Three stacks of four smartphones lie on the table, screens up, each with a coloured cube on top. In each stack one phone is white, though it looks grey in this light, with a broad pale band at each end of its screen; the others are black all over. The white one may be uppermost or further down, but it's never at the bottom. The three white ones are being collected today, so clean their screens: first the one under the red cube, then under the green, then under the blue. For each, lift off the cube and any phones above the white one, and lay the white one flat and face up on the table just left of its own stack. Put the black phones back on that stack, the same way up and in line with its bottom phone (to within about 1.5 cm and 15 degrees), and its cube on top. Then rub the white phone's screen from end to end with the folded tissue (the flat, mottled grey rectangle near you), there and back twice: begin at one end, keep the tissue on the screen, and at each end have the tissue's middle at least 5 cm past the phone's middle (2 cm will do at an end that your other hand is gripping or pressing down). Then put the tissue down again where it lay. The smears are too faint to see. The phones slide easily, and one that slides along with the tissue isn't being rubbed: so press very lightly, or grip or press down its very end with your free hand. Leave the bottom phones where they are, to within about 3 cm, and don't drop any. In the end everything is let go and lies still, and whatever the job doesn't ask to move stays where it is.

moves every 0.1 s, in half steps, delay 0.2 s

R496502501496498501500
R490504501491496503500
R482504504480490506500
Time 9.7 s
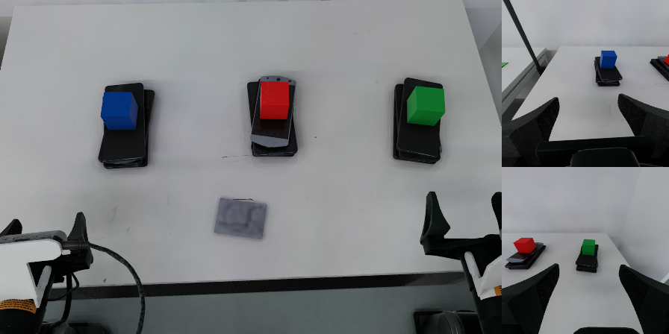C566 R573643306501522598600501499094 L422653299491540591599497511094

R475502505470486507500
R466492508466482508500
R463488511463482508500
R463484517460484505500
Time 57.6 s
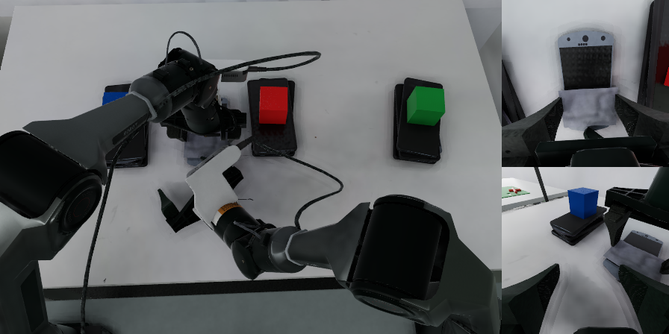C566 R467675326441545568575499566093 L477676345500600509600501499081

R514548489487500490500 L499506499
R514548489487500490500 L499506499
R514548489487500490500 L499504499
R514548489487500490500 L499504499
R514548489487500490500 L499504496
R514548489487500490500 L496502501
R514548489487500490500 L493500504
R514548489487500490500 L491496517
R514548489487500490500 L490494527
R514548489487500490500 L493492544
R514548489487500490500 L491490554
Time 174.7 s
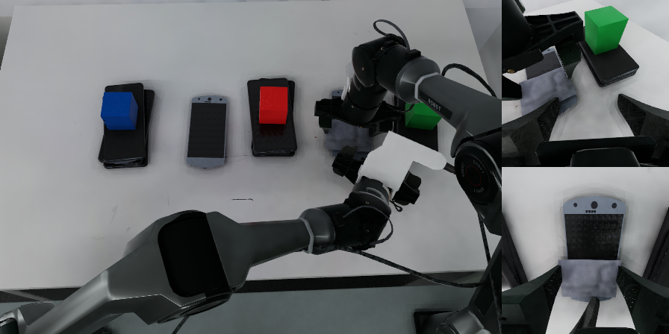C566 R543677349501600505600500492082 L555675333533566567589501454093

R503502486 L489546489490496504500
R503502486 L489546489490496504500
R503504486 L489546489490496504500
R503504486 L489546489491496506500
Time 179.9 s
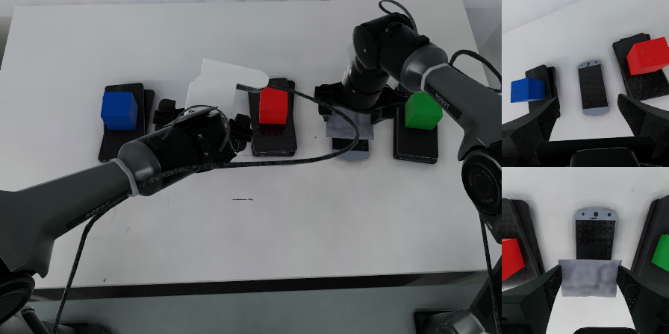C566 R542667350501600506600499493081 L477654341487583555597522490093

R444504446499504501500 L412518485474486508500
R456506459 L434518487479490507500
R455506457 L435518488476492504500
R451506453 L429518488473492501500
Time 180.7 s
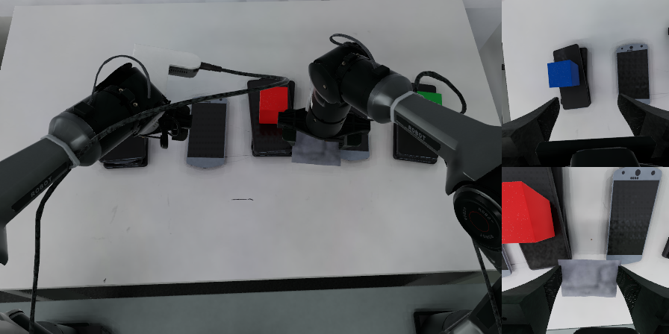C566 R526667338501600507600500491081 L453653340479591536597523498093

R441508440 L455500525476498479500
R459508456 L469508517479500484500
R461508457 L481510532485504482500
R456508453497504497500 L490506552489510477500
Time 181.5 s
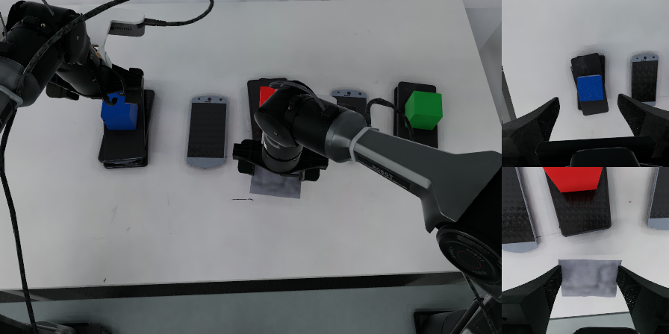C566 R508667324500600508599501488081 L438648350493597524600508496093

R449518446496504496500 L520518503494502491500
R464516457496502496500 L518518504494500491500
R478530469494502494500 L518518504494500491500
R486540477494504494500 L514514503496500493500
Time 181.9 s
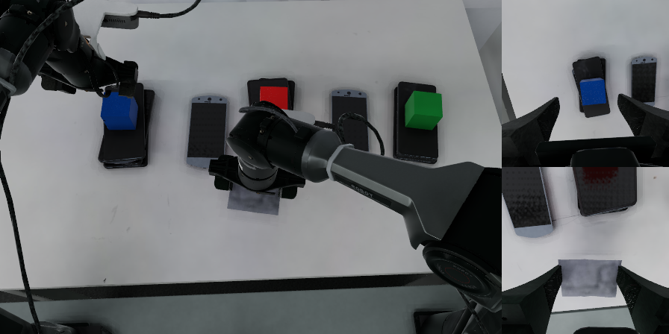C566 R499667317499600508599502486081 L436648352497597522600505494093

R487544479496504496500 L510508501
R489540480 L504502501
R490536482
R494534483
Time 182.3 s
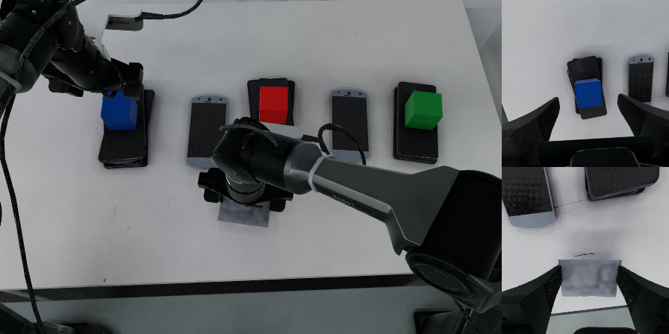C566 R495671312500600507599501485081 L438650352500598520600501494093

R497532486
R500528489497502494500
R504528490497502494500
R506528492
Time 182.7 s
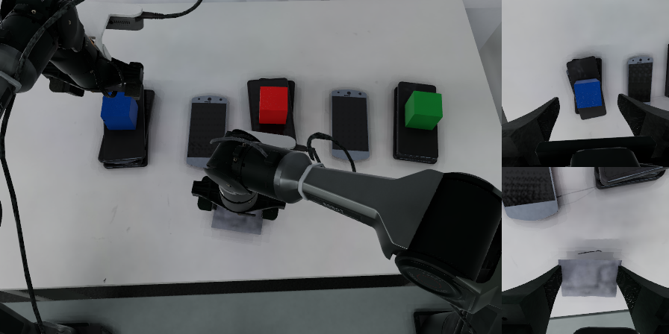C566 R492675311500600507599501485081 L438650353500598520600501494093

R507526496
R510522496
R510518496
R510516496
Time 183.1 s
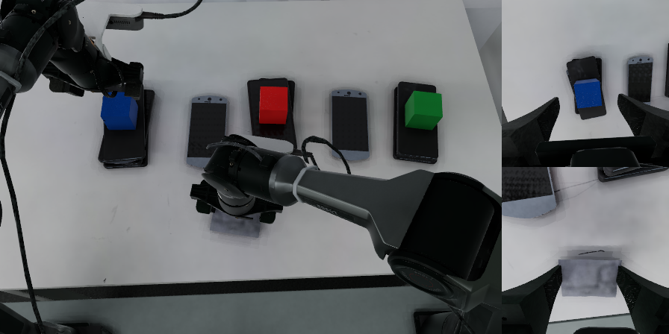C566 R492677310500600507599501484081 L438650353500598520600501494093

R510514496
R511514494
R511514494
R507510496
R504506499
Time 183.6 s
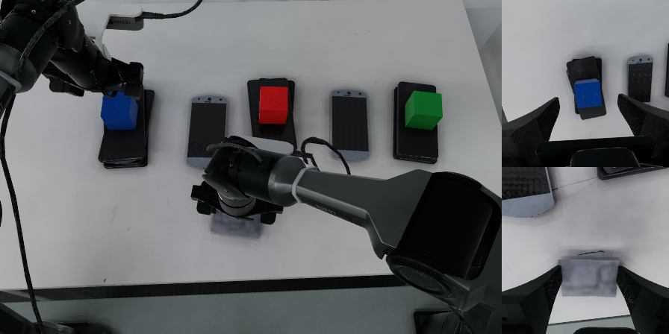C566 R492678310501600507599500484081 L438650353500598520600501494093

R501502499
R501500499
hold
R503500500500500500514 L501524501503492500495
R503500500500500500513 L501548504506484500495
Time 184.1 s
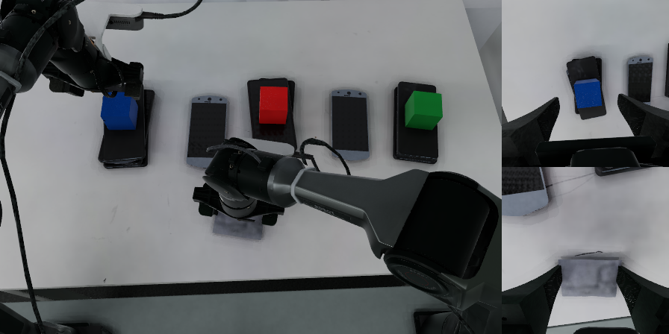C566 R493679310502600506599499484081 L438650353500598520600501494093

R501500499500500500508 L500566503504484499490
L500572503503490500490
R503480500 L499558501501496501491
R506460500503498500500 L499542501
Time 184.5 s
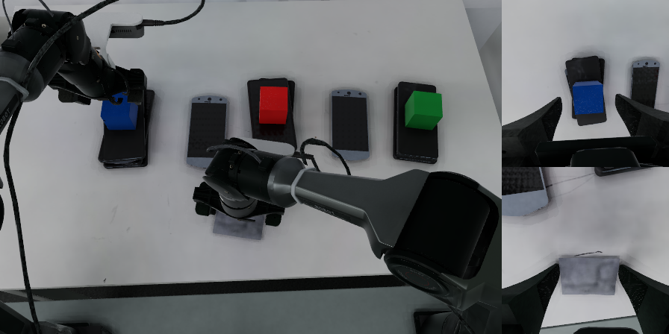C566 R493679310502600507599499484093 L438657353500598521600500501083

R528448503510488501500 L499522501503500503490
R551442509518482504500 L500512500503500503490
R557454509520480503500 L500506500500500503490
R564462516521480504500 L499506499500500503490
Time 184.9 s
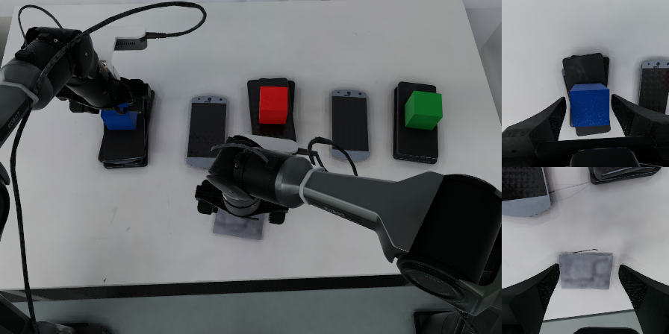C566 R496674309502600509599500487093 L438663353500598522600500502071

R566466522524478504500 L499504499500500503490
R564470522521478504500 L499502499500500503490
R566470522524476504500 L499502499500500503490
R569470522524476504500 L499502499500500500490
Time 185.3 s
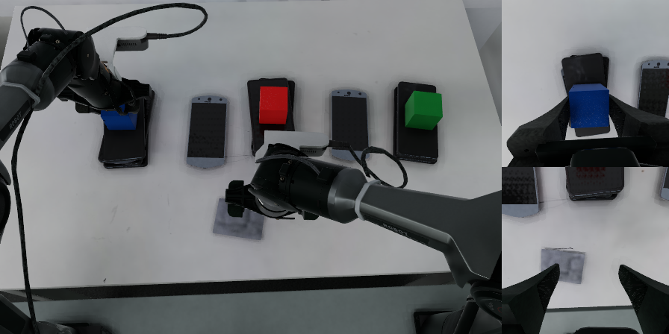C566 R507668310499598519600501498093 L439663353500598522600500502056

R564474522524478504500 L500502500500500500490
R564474522524476504500 L500502500500500500490
R565472523525474503500 L497502500500500500490
R559474523523476503500 L500502500500500500495
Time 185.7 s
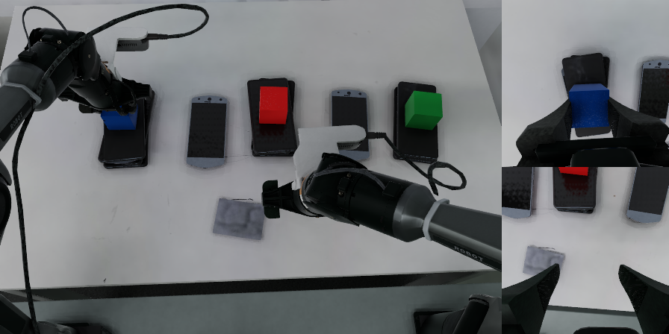C566 R518664311495596529600503508093 L439663353499598522600501502047

R562474523525476503500 L500502500500500500495
R561474524525476503500 L499502499500500500495
R556474523524476502500 L500502500500500500505
R532482521517482503500
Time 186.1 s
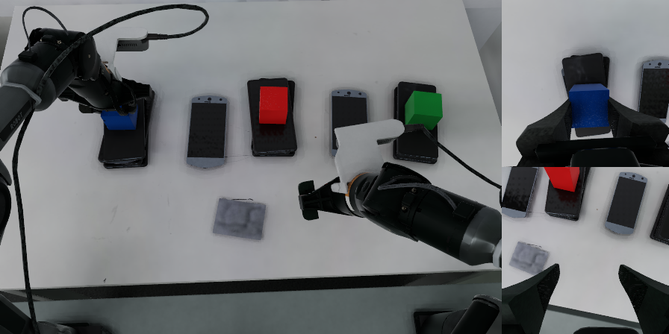C566 R532659313488591540598503521093 L439663353499598522600501502047

R521486519514484503500
R517488517513488504500
R518488519513488504500
R513488518510490504500
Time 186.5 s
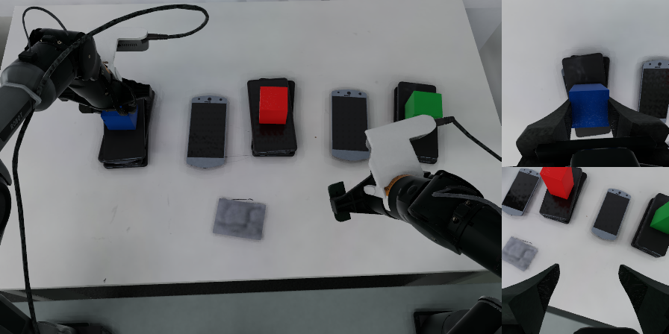C566 R540656314485587546595501530093 L439663353499598522600501502047

R507488518510490504500
R503490520508492506500
R501490521508492506500
R501490521508494506500
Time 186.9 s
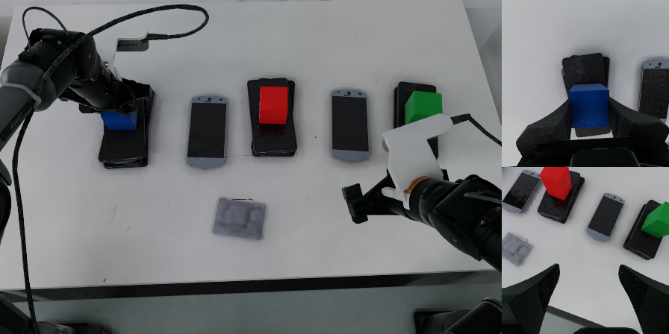C566 R545654314483586548594499535093 L439663353499598522600501502047

R501490521510494504500
R498490521508496506500
R491492523508496506500
R489492523507498507500
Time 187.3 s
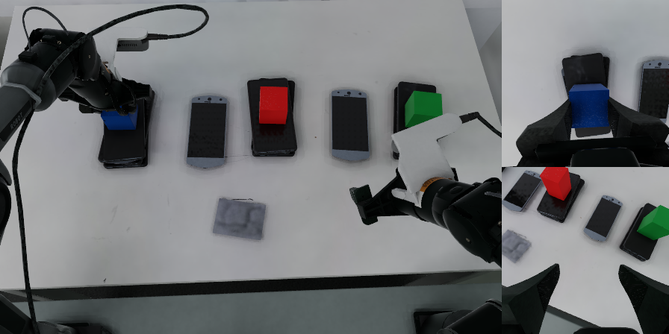C566 R548654314481585550592499538093 L439663353499598522600501502047

R486494523506500506500
R486494523506500506500
R486494523504502507500
R486494523506500506500
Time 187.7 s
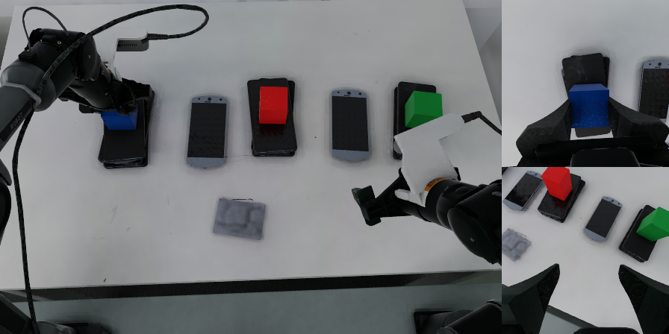C566 R548653314480584550592498540093 L439663353499598522600501502047

R489494520504502504500
R491494514
R494496508
R499498504
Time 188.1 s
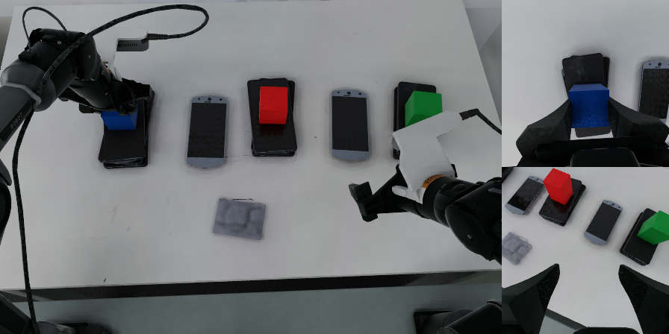C566 R547653316478583551592499539093 L439663353499598522600501502047

R499498501
hold
hold
hold
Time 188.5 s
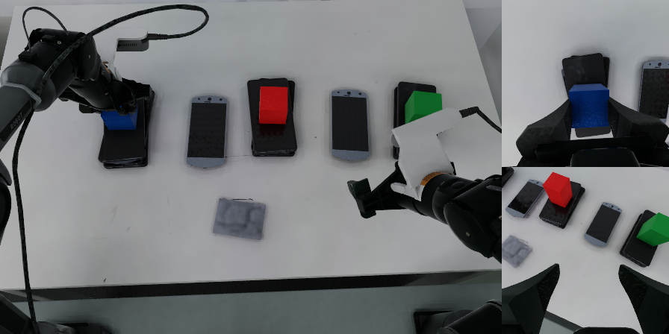C566 R547653317478583552592500539093 L439663353499598522600501502047

L499476504
L499450507
L494444534
L488442559503502500500
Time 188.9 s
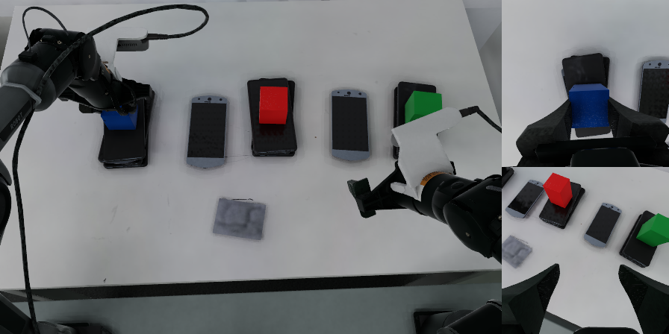C566 R546653317478582552592500539093 L439663353499598522600501502047

L484452572
L481462578503500500500
L483464579
L484462581504500499500
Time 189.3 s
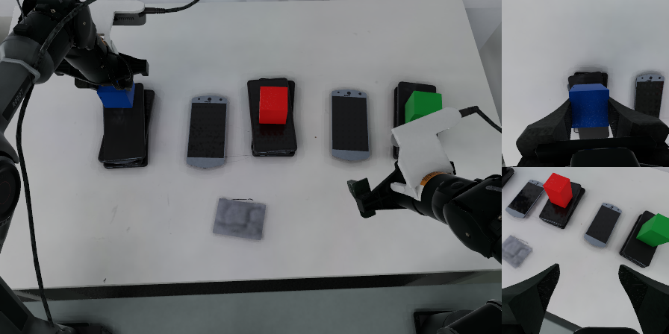C566 R546653317478582552592500539093 L437657363499597522600501501047

L484472581507500499500
L484482581509500497500
L488484568509500497500
L493504544503500497500
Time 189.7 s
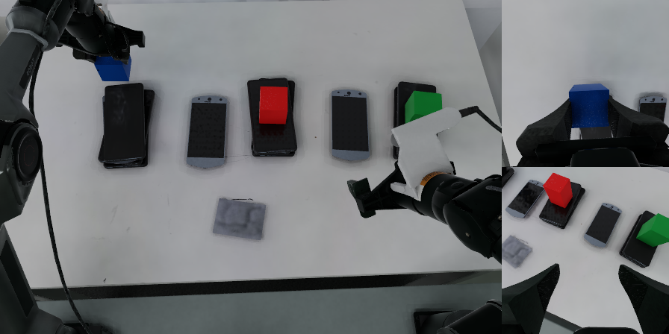C566 R546653317478582552592500539093 L434658377498597523600502501047

L497514523
L500518514500500497500
L500510514501500499500
L501500516
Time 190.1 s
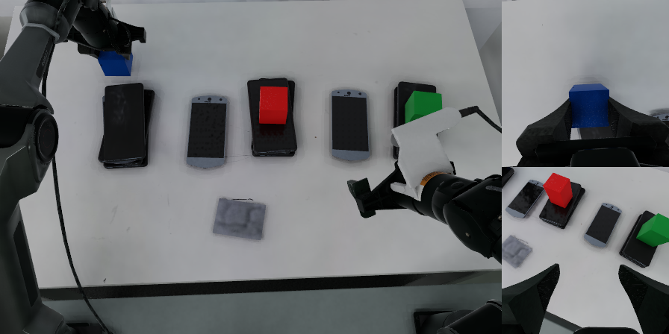C566 R546653317478582552592500539093 L433666383498598521600502501047

L501482516506500497500
L503474514509500497500
L503478511509500497500
L501482510509500497500
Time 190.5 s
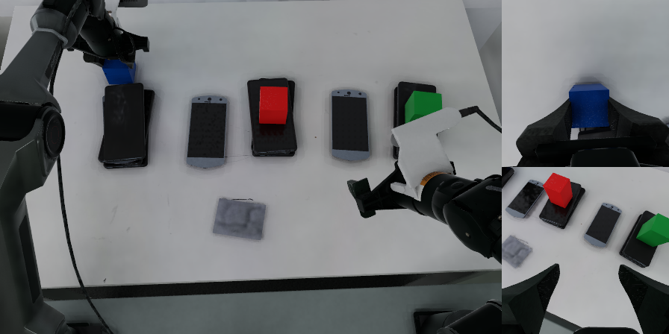C566 R546653317478582552592500539093 L433672383497598518600502501047

L501488507507500496500
L503492503506500497500
L501496501
L503498500
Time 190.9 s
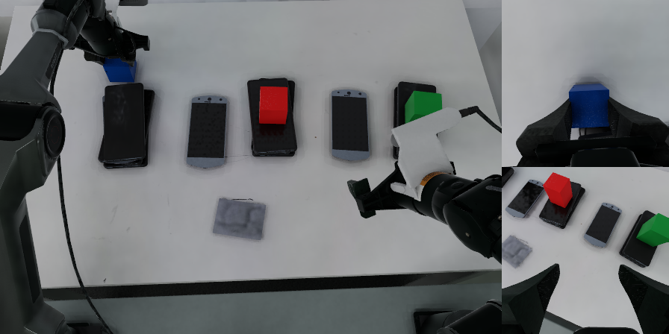C566 R546653317478583552592500539093 L433672385498598520600502501047

hold
L501496499
L501496496
L501496496
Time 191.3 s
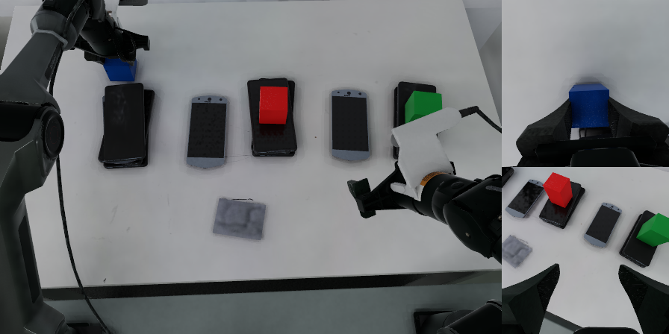C566 R546653317478583552592499539093 L433672385498598522600502501047

L501496496
L501496496
L503496497
L501496496
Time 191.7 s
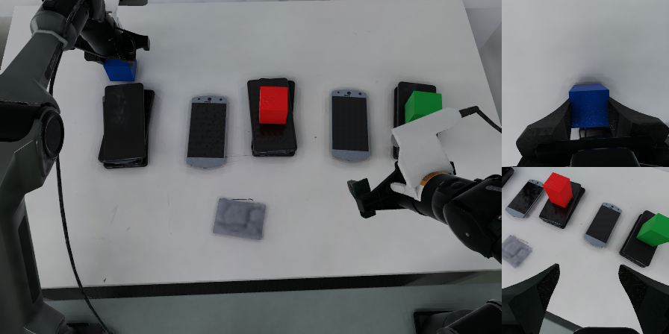C566 R546653317478583552592499539093 L433672385498598522600502501047

L501496496500500497520
L503496497500500497520
L501492499500500497512
L503474506
L501468507506500497500
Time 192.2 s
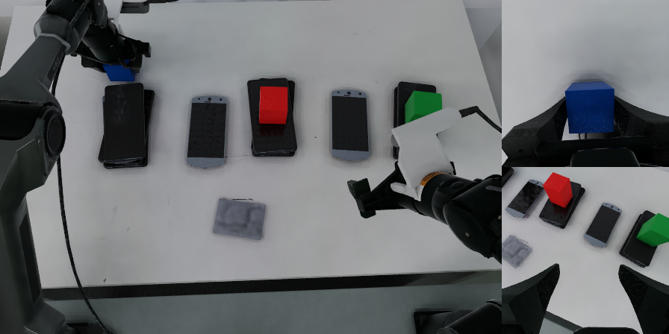C566 R546653317478583552592499539093 L433676384498598519600502501066

L501470507
L500474506
L500464503
L499454499
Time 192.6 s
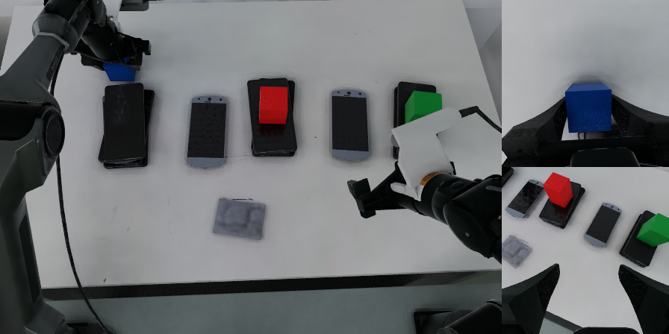C566 R546653317478583552592499539093 L433674385499598521600501501066

L503444475499498501527
L507440451499496501527
L513458428497496500515
L515482415496496501500
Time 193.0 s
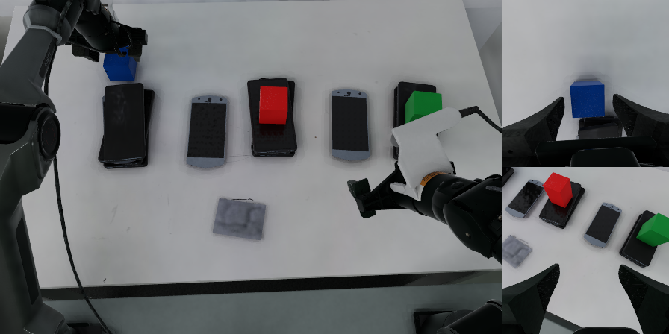C566 R546653317478583552592499539093 L433666383499598522600500501085

L516500422
L516506425499496501500
L515508429
L513510434
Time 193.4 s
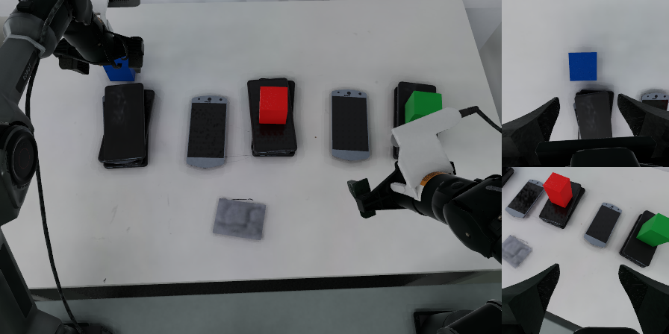C566 R546653317478583552592499539093 L435659370499598520600500504093

L510512456
L509514463497498503500
L507518468
L506520466
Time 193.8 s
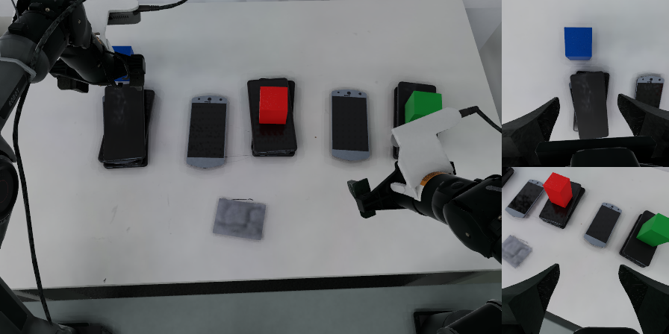C566 R546653317478583552592499539093 L437657360500598521600499505093

L504520470
L504520476
L503522480
L504524482496498501500
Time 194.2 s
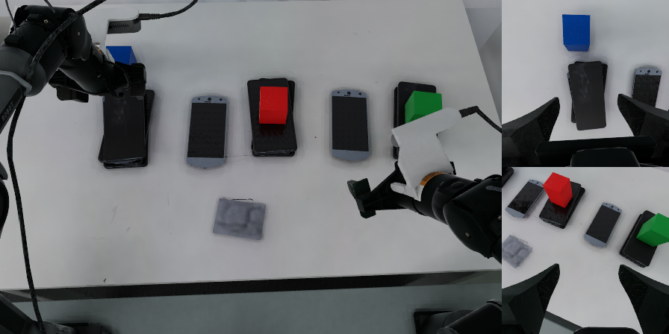C566 R546653317478583552592499539093 L438656355500598521600499506093

L503524483
L503524483
L503524486
L503526492496500504500
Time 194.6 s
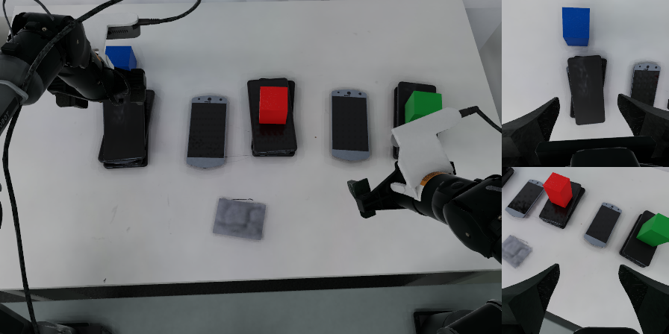C566 R546653317478583552592499539093 L438656352500598522600499507093

L500526497496502504500
L500526500496502504500
L500526500496502504500
L500526500494502503500
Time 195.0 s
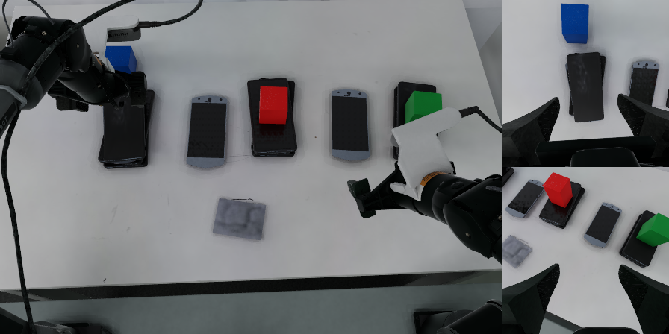C566 R546653317478583552592499539093 L439655350500598522600498507093

L500524500494500503500
L499520499
L499514499
L500508500
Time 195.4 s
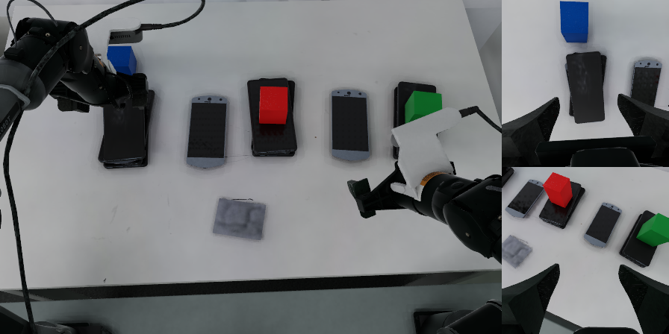C566 R546653317478583552592499539093 L439657350499598521600500507093

hold
hold
hold
hold
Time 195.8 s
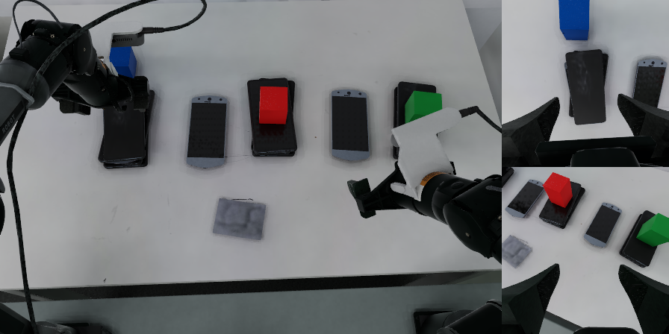C566 R546653317478583552592499539093 L439658350499598520600500507093

hold
L500518506496498499500
L500534511492494500500
L499540513492492500500
L497536511494494500500
L500526508496496499500
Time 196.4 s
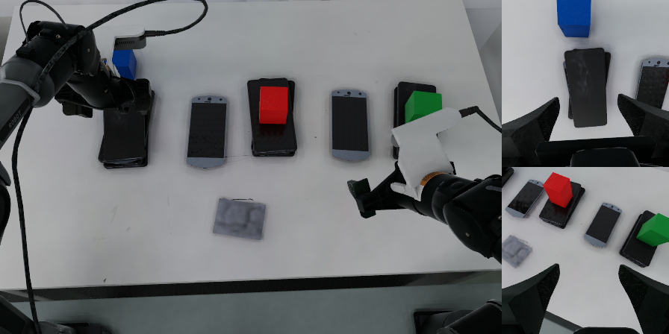C566 R546653317478583552592499539093 L439661351498599517600501508093

L500520506
L500516503
L499514504500496500500
L497512500
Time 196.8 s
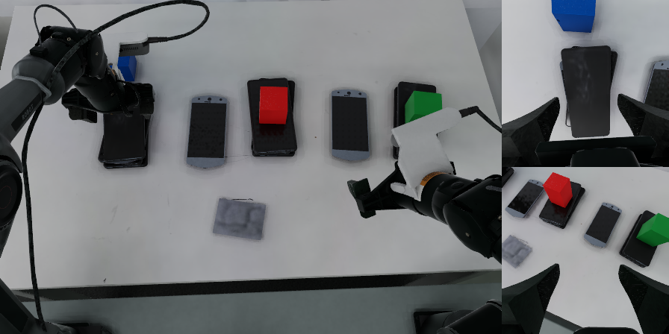C566 R546653317478583552592499539093 L439668352498599513599501510093

L499514496
L500516494
L500514494
L499510496
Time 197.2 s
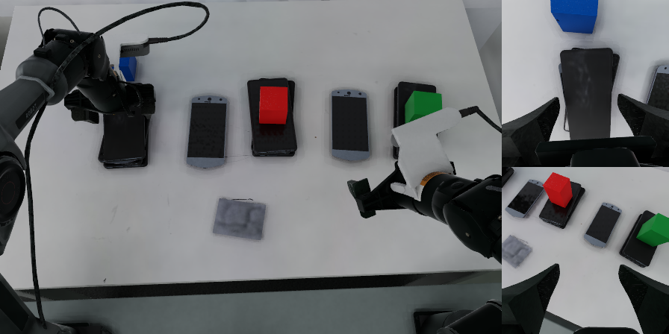C566 R546653317478583552592499539093 L439670352498599514599501512093

L499504496
L499500496499500499495
L500500494499500499495
L499500496499500499490
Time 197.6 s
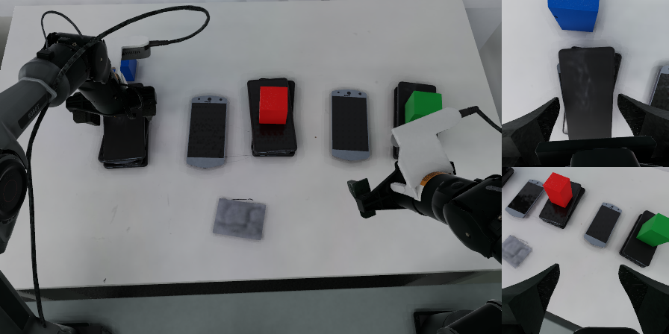C566 R546653317478583552592499539093 L439671352498599514599501512092

L499500496499502499490
L499498496500502500490
L500498497500500500490
L501498499499498499490
